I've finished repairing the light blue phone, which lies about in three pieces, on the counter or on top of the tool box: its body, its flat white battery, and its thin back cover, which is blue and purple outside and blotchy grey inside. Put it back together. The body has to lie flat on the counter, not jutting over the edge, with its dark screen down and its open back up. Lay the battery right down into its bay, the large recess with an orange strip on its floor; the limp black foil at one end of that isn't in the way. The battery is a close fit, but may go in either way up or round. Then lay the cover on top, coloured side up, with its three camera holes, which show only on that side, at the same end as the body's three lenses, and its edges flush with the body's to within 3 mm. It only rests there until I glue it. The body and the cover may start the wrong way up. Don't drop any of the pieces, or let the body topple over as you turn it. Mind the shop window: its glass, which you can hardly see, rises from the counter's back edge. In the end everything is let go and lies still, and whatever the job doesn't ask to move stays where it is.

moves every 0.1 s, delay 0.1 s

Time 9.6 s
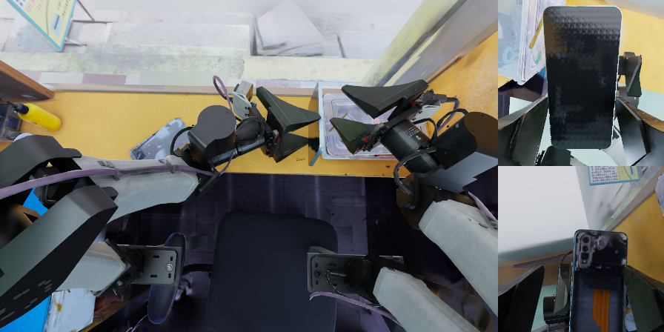C578 R538610304447525581505596474087 L531612292588513546504402520075

R496497499 L500479502506499492490
R498498499 L500479502507499492490
L500479502507499493490
L500481502507499493490
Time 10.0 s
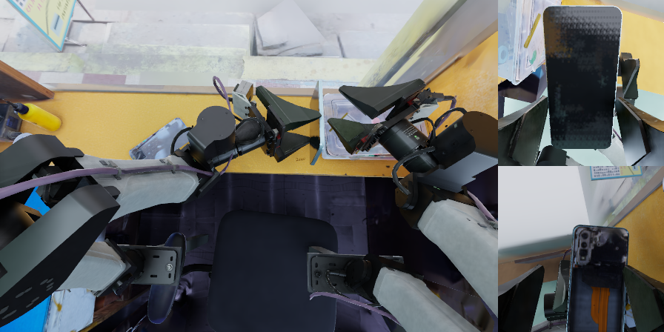C578 R537610304445524580505597475087 L531610293588511546501402520075

L500484501506499494490
L500487501505500496490
L500492500503500497490
L500496500
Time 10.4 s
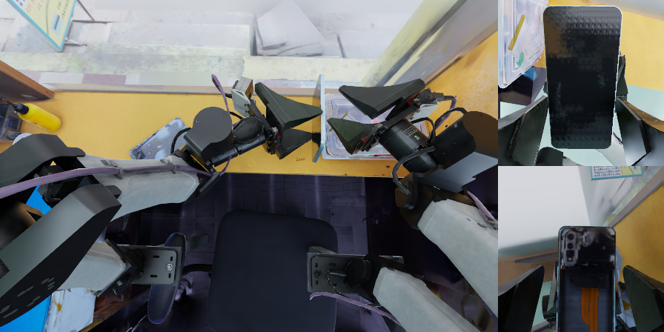C578 R537610304445523580505597475087 L531607293588505547497401516075

L500498500
hold
hold
L500502500
